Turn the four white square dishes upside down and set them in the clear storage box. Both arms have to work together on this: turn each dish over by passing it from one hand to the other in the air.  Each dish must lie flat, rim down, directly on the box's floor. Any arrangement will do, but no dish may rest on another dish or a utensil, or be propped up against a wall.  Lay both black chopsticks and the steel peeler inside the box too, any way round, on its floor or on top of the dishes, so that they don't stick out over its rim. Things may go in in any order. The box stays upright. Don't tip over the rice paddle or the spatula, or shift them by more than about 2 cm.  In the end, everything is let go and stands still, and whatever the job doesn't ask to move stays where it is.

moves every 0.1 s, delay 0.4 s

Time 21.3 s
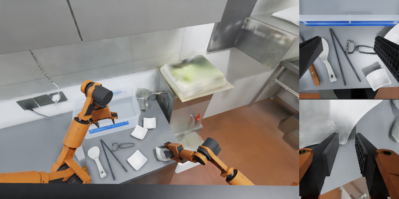C547 R523706343468582548465443574024e612649259 L442666359494598518596501529073e426635290 E500547

R501497498
R502496497
R503495497
R503494496
R503493496
R503492495
R504491495
R506485491
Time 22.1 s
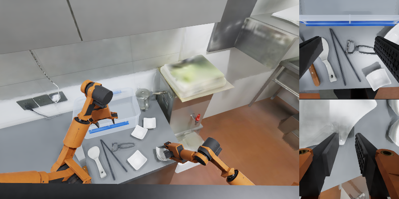C547 R523703342468581549464442573024e613649258 L442666359494598518596501529073e426635290 E500547

R508479488
R507477476
R505476466499501500500
R498484454499502500500
R492491446499503501500
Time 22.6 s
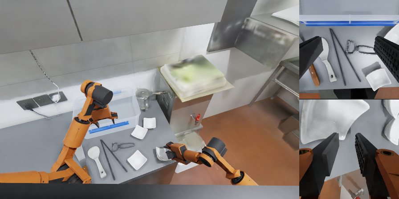C547 R525696338468581549464442573024e615649255 L442666359494598518596501529073e426635290 E500547

R491496454
R493497467499501500500
R497499484e492503483
R498500495e496502490
hold
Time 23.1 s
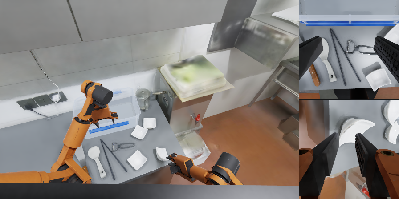C547 R525688315469582548467443576024e615650246 L442666359494598518596501529073e426635290 E500547

hold
hold
R502502503498501504500
R503504505495502507500
R506507510490504512500
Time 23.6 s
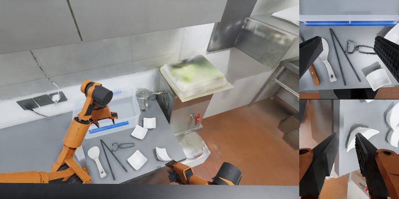C547 R524687311470582548468444576024e614651241 L442666358494598518596501529073e426635290 E500547

R507509513487505517500
R511510516486505519500
R511510517485506521500
R510509515485506519500e518494496
R509508513487505517500e510496498
R499512511491503512500
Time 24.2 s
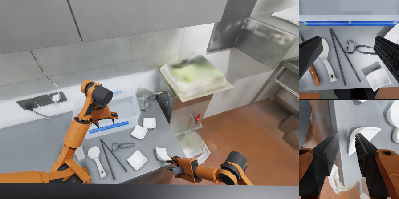C547 R525691316451580535487453587024e622649240 L442666358494598518596501529073e426635290 E500547

R492516511494502508500
R487516508496501504500
R486515506
R488511504
R491509503
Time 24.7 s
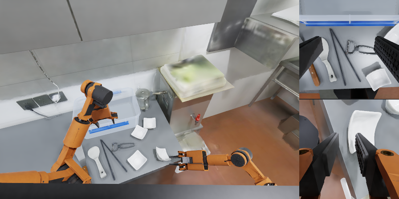C547 R528698323434571524503470595024e628647240 L442666358494598518596501529073e426635290 E500547

R493506502
R495505502
R498503501
hold
hold
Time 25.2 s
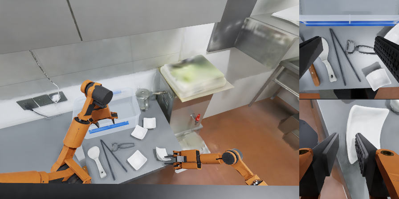C547 R523703325433570523504472596024e623648242 L442666358494598518596501529073e426635290 E500547

hold
R498499501500500500476
R497498500500500500476
R498498500501500500486
hold
hold
